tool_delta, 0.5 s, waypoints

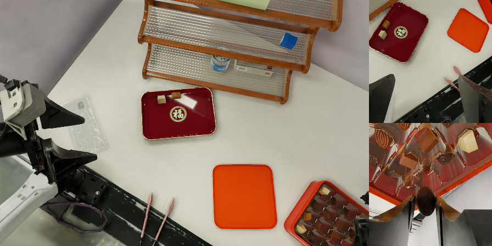R 451 669 -142, 0 99 11, 100 -1 10, 26. L -193 442 96, 84 44 33, 46 -24 -85, 86. Camera 761, 0 96 27, 100 0 0

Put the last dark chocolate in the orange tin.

R499501520501500500493 L500500500500500500500
